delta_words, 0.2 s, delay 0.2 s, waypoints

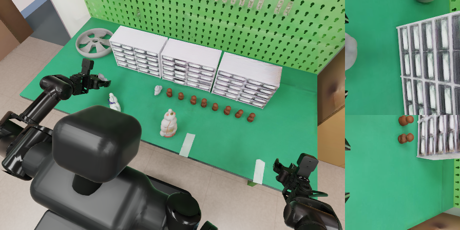R 477 846 245, 28 64 71, 93 0 -36, 53. L -401 906 762, 37 63 68, 88 0 -47, 81. Camera 1040, 0 87 50, 100 0 0

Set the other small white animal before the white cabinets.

R left 1 tipaway 0 open 1 L right 113 up 24 away 29 tipaway 1 tipright 1 close 42
